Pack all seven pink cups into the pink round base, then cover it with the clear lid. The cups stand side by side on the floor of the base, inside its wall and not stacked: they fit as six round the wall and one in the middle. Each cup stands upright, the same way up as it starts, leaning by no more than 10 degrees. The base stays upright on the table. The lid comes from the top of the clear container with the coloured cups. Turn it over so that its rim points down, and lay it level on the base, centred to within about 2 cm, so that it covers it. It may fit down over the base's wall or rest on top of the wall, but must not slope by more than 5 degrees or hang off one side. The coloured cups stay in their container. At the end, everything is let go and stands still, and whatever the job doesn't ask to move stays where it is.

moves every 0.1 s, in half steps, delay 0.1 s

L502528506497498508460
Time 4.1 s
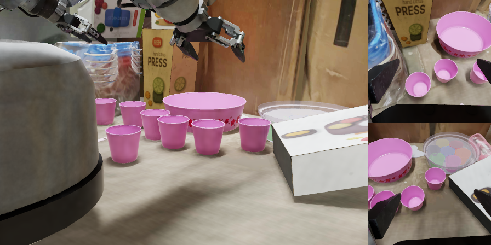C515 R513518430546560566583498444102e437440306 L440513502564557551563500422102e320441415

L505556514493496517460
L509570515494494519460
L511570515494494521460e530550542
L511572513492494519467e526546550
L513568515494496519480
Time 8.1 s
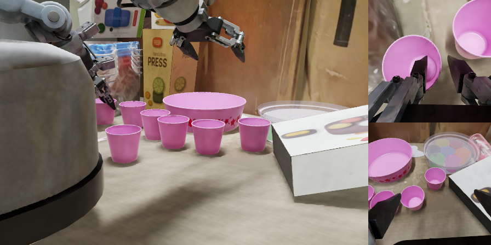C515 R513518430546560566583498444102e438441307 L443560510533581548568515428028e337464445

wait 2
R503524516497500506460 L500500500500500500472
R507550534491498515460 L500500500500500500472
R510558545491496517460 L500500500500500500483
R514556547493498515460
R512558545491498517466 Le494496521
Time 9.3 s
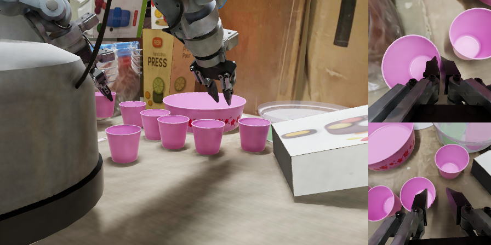C515 R517543446526578557584511446029e456461324 L443554509533582547567515427005e335462448

R507538532495500512500e553520534 L523428510e489490539
R504520520499500506500e549506510 L537438511502504500496
R506508501 L555444509500506498496
R498504500 L559446513e523502578
L561462515502506498496e529498602
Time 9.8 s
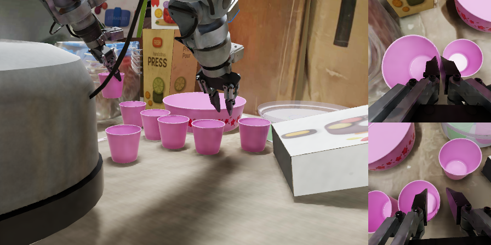C515 R518549450521581555583514446029e464465329 L451539511534582546566514426005e336462456

Re533492489 L570474518504510500496
Re541490486 L576482518502508500496
L543490512e534494571
L543496514500506500496e535494561
L554504518500508502496
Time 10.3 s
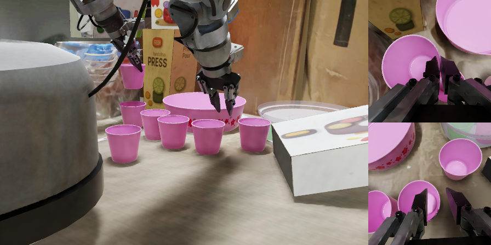C515 R518549451521581555583514447029e469464328 L466534515537581545562514423005e346462475

Re545486488 L570504520500506500496
Re553484485 L547504510e542496545
L545504512500504502496e542492549
L556506517502508502496
Re540486493 L570504520502508500496
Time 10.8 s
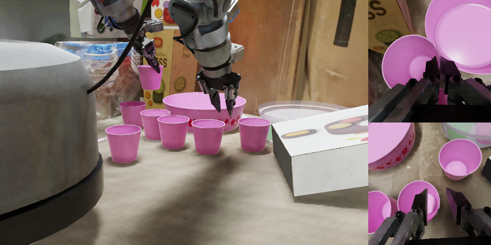C515 R518549451521581555583514447029e474462326 L480535518540581543558514419005e357463485

Re549484490 L543504512
L543504514500502500496e546484544
L557508515500504502496e559478555
L568502526504508502496
Re548482494 L544502516
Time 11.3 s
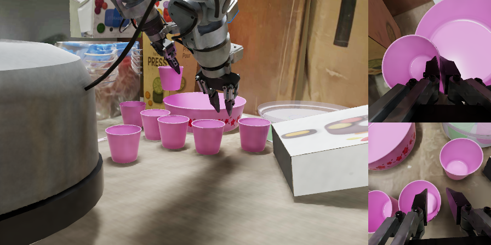C515 R518549451521581555583514447029e478461326 L495536521542581541553514417005e371461494

Re552480494 L541506515500504502496
L552508516500504502496e556476539
L558502517500504500496e560468545
L542502521
Re542484496 L523504512
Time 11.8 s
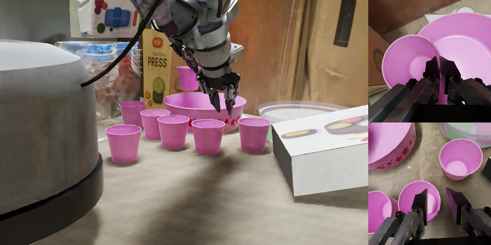C515 R518549451521581555583514447029e484459325 L508536524544581539550515414005e384457501

Re546480498 L519504506500502500496e524476526
L519504508e527468534
L517500515502504502496
L513502511
Re534486501 L513502507
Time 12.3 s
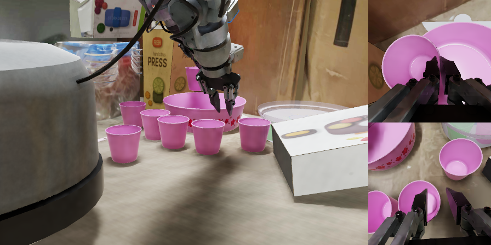C515 R518549451521581555583514447029e488457325 L514537526545581538548514413005e391453505

Re538484501 L512502505e522474524
L512502505e525466530
L509500513504502502496
L503502512
Re524490502 L502502504
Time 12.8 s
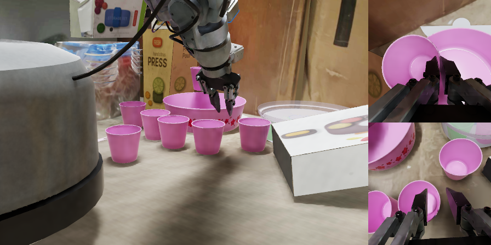C515 R518549451521581555583514446029e492455325 L517537527545581538547515413005e395449509

Re522490502 Le505488510
Le503488510
L494500504
L493502507
L493502507
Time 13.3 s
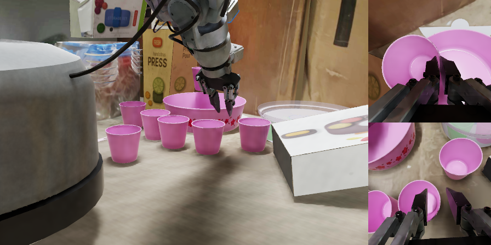C515 R518549451521581555583514446029e494454325 L518537526545581538546515413005e397447509

L496500502
hold
hold
hold
R498524500 L500524500
R498548500 L500548500
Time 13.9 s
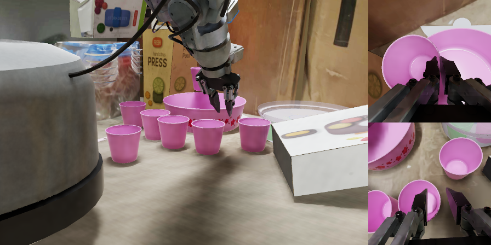C515 R518550451521581555583514446029e495454325 L518537527545581538547515413005e397447509

R496556496 L496568496
R498544496 L496566496
R498534498 L496556498e519504490
R498518500 L496546498e518502494
R498506500e510498505 L498534500
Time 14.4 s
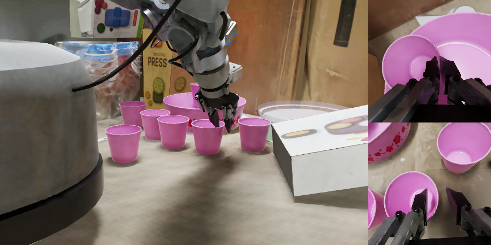C515 R518559450521581555583514446029e493457328 L518550527545581538547514413005e400450507

Re512496503 L500526500
L500524498
L500520498
L500518496
L500516498
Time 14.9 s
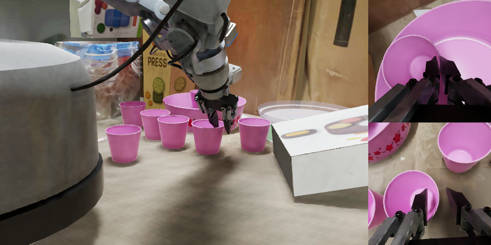C515 R517560450521581555583514446029e495457328 L517556527545581538547515413005e402451505

L500518496
L500518496
L500512496
L500506498
hold
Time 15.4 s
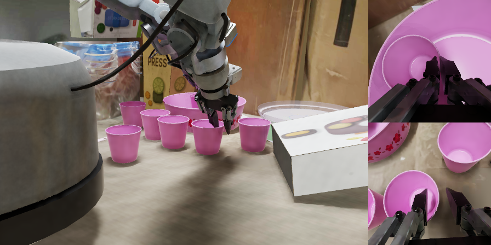C515 R517560450521581555583514446029e495457328 L517559527545581538547515413005e404452504

hold
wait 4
R500500500498500500471 L500500498498500500514
R500500500498500500471 L500500498498500500508
R500500502500498502482 L500500500500500500505
hold
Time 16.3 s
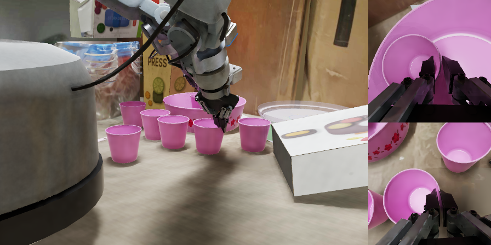C515 R517560450521581554583514446004e495457329 L517560527545581537547515413013e404452503

hold
hold
L498470498
L496440498
R500470502 L479420486
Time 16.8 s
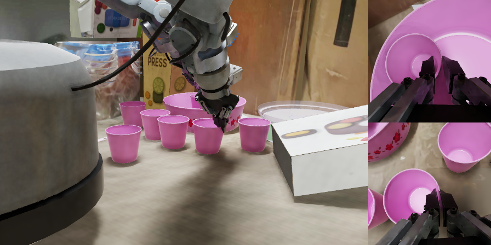C515 R517560450520582554583515447004e495456328 L516557527544582538547515413012e401451505

R500440502 L461420471498500498500
R503424514 L446454456496502500500
R502430520 L446482452
R502432522 L438498453496502502500
R507438534 L436504457
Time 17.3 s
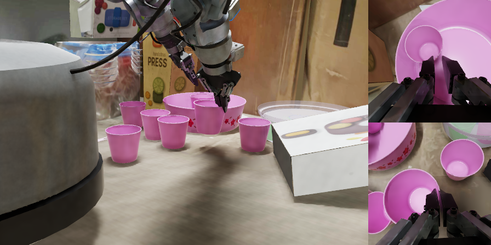C515 R518547452520582553583514447004e498453327 L504545521543582537547515413012e388448510

R512444547e532498525 L436506457498500504500
R513446555e539500535 L432512456e458492506
R507464536 L461506467e477490508
R508478544 L457508471498502502500
R509488557e526514552 L447506468498502502500
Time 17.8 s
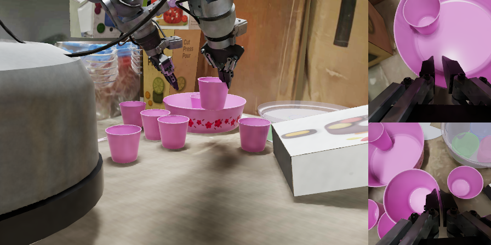C515 R520536461520582554583514447004e503454332 L491546512541583537547515413012e378447511

R516482573e537512563 L430512460496502504500
R514488545 L459508469
R510496547 L461506471
R513506559e525508560 L447506468500500502500
R516502575e534504573 L428514458
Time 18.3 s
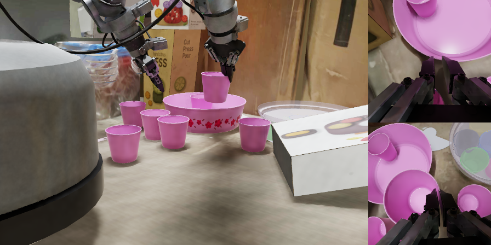C515 R523534474520582554583515447004e508457343 L479547506540584536547515413012e370446511

R516500547 L457508470
R512502547 L466506475496500502500
R515506559e523500560 L464502479
R518502575e528496574 L454506476e465502487
R516500545 L468506481e477504488
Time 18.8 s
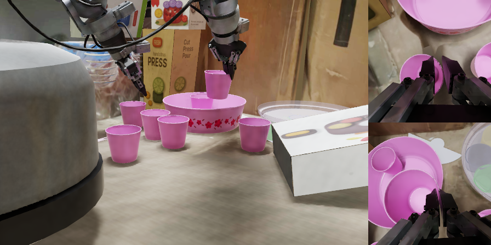C515 R526535489520582554583515447004e514457358 L468549500539585535547514413012e363445510

R512504545 L487502489
R513508559e517492563
R516502575e521488579
R516500547
R512504545
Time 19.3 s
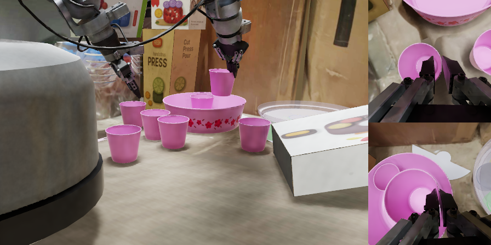C515 R530535503520582554583515447004e518456373 L465550498539586534546514413012e360445508

R511508553
R513502559e515482563
R514502547e519476553
R512500527
R504502522
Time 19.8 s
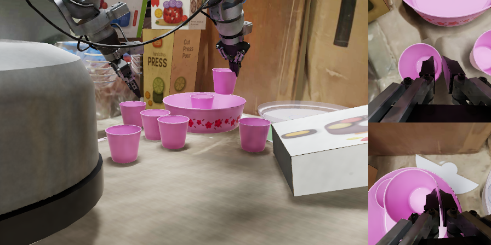C515 R533536515520582554583515447004e520453385 L465550498539586534546514413012e360445508

R504504522
R504500526e511482529
R506500522e514478527
R506500518
R501500516
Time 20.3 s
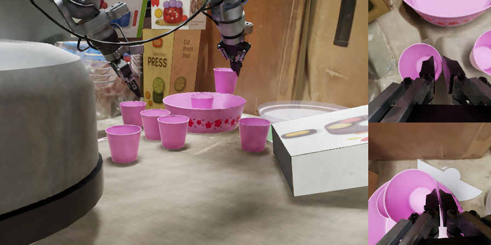C515 R534537520520582554583515447004e521451391 L465550498539586534546514413012e360445508

R499500516
R501500516
R501502512e511482517
R499500506e513484511
hold
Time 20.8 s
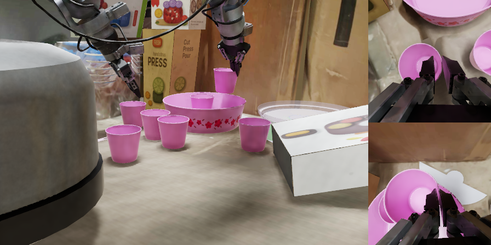C515 R534537523520582554583515447004e522449395 L465550498539586534546514413012e360445508

hold
hold
hold
R500524500 L500526500500500502516
R498548500 L500550498500500502516
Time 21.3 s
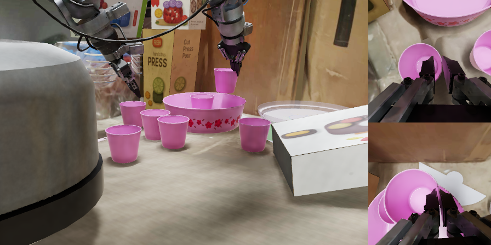C515 R535537523520581554583515447004e522448395 L465550498539585534547514413014e360445508

R496568494 L498556496500500502511
R493568493 L494548497
R495558492 L496536498
R498546494 L498522496
R498538496 L498510496
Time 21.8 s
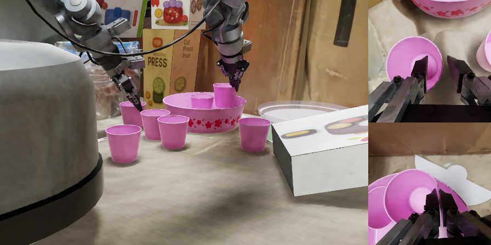C515 R534550523520581555583515447004e518451399 L465560499538586535547515413027e363449506

R496532496 L499504494
R496526498 L499504494
R496520498 L499504494
R496518498 L499504494
R496520498 L502502496
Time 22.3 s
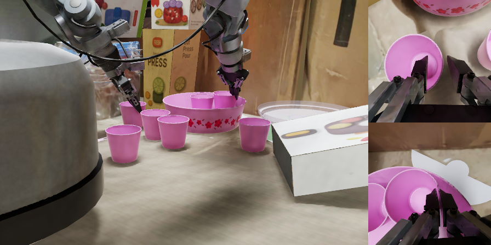C515 R534556523520581554583515447004e515452401 L465560498538586535547515413027e363449506

R494520499
R496520496
R498514496
R498508496
R498504498
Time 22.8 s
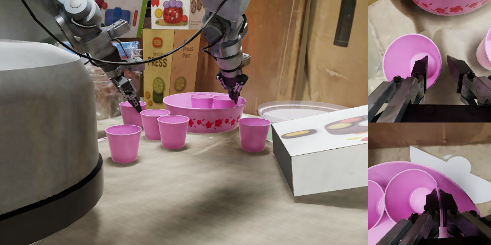C515 R534559523520582554583515447004e514453402 L465560498538586535547515413027e363449506

R498504498
R498504498
R498504498
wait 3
R498500500500500500514 L500500500500500500473
R498500500500500500508 L500500500500500500473
R498500500500500500506 L500500500500500500483
hold
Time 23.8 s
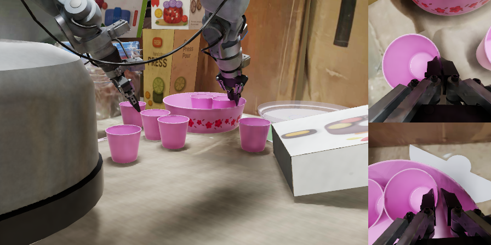C515 R534560523520582554583515447012e514453402 L465561498538586535547515413002e363449506

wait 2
R500470498
R500440496
R498422476500500496500 L500470500
R496416458498498494500 L502442502
R489448441496496496500 L513426507
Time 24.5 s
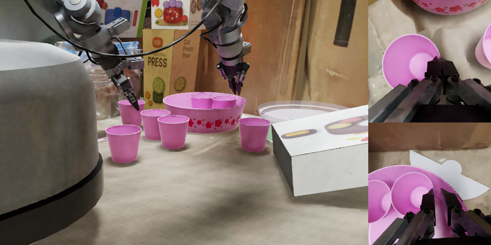C515 R535549518523582552583511446012e519451395 L464558497537586534546515413002e363448506

R486478435496494494500 L521424510
R486498431494496495500 L521430510
R488504429492496495500 L534438519
R490508429492496495500 L544446524
R494510424491496493500 L551446530
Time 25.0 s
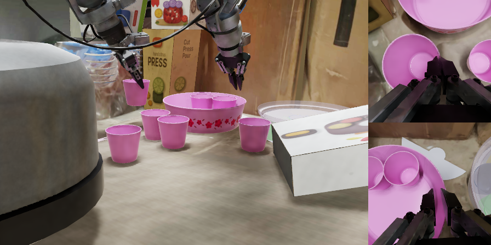C515 R533545501526584548585504448012e524449380 L469543500537586534546515412002e362444510

R492510424492496495500 L561460531
R492510424494496495500 L565474537
R494510424493496493500 L568484540
R492512424491496493500 L566494543
R490510433492496495500e511482465 L562500539
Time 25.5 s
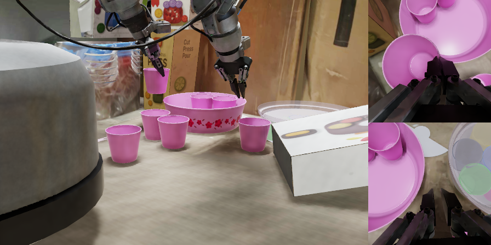C515 R532547483530585543587495451012e527447368 L484536507538586534546514412002e372444512

R493508442494498497500e512482471 L549502538e552488516
R496506452496498496500 L541502531e546482518
R498502474 L524500522
R496504476 L517504513
R500502476498500498500 L517504513
